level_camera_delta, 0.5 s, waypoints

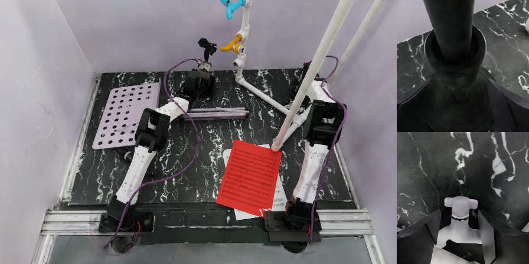R 436 929 730, 8 85 52, 95 9 -29, 49. L 23 903 829, 42 29 86, 90 1 -44, 66. Camera 949, -2 86 52, 100 2 0

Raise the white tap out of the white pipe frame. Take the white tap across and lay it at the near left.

R500505500500499500456 L499498501500500499501
